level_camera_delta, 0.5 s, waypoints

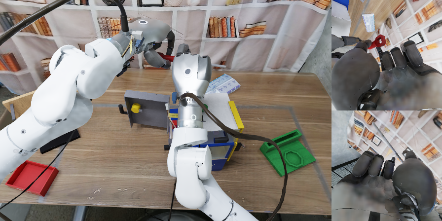R 59 373 478, 25 41 88, -20 91 -37, 31, tips -56 -136 238, -53 -176 237, -21 -135 138, -1 -137 134, 13 -143 127. L 8 365 477, 27 91 32, 5 -35 94, 14, tips -60 153 215, -60 177 215, -33 154 123, -15 157 118, 1 164 112. Camera 789, 0 78 63, 100 0 0

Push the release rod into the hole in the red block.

R501487468500500500503 L500500500500500500486i500500500
